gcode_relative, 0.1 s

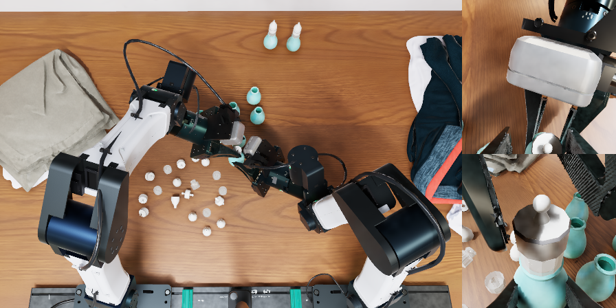R 306 6 69, 47 80 -36, 86 -51 -2, 27. L 313 11 134, -14 -81 -58, -98 18 -2, 38. Camera 24 30 908, 33 -1 -94, 0 -100 1

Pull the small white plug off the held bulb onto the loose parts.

T1 G91 G1 X0.0 Y0.0 Z0.0 A0.0 B0.0 C0.0 S16.4
T2 G91 G1 X0.0 Y0.0 Z0.0 A0.0 B0.0 C0.0 S38.7
